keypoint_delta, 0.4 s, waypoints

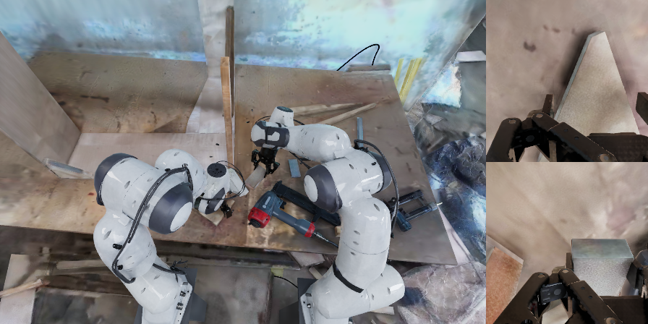R 98 1067 625, -22 92 -31, 80 -1 -60, 55. L -85 1122 467, -1 100 0, 54 0 -84, 88. Camera 1141, 1 84 54, 100 -1 0

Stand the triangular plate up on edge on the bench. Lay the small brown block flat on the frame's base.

R500500500532500476468500524 L501511500503500497498500504
